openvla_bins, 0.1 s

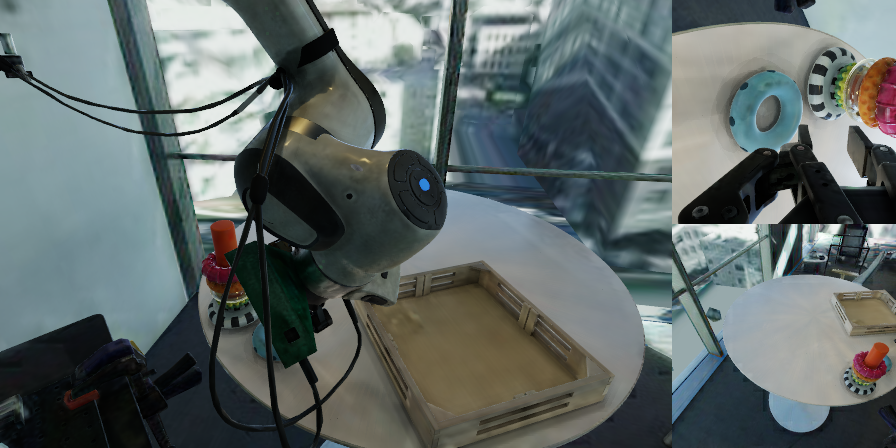R -85 114 573, -45 42 79, -50 -85 16, 33. Camera 495, -1 -88 -48

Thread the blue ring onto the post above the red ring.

129 131 128 128 129 129 95
